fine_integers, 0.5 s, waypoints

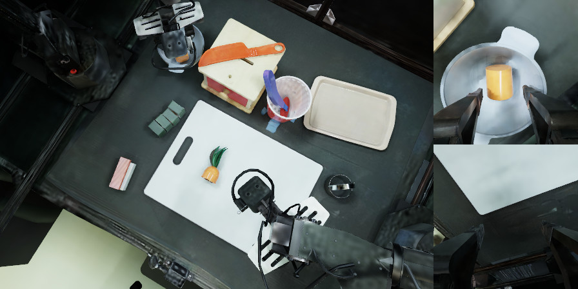R -119 -152 119, -5 -15 -99, 93 -36 1, 68. L 157 279 49, -12 -12 -99, -72 69 0, 48. Camera -106 11 705, 14 8 -99, 49 -87 0
-11906,-15193,11928,24990,17216,-1940,6798,15690,27941,4864,11662,-27468,930,4809

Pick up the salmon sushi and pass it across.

-11993,-15026,12548,25097,17406,-1816,6830,13457,27821,9864,11752,-27388,908,4820
